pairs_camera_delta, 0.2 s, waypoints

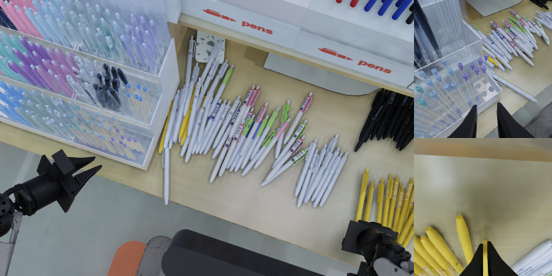R 338 202 1148, 2 -12 99, -97 -25 -1, 5. L -227 54 1027, 69 -39 61, 59 78 -18, 20. Camera 1193, 0 -23 -97

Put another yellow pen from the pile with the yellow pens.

R: position x=+9 y=+11 z=+14 rotation rx=-1.2 ry=+0.5 rz=+0.0 grip=-5 | L: position x=-1 y=-2 z=-2 rotation rx=+0.1 ry=+0.1 rz=-0.1 grip=+1
